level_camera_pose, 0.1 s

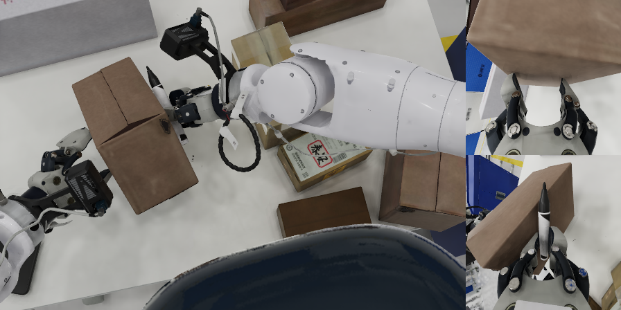R -95 861 320, -76 65 8, 57 60 56, 16. L -210 876 257, 54 39 75, 41 65 -64, 70. Camera 1045, 0 96 28, 100 0 0
R476715330424565508557560556016 L448719314554539575541565436070

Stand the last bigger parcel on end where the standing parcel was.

R481712328425566503557562554000 L454715313560542569546553428070
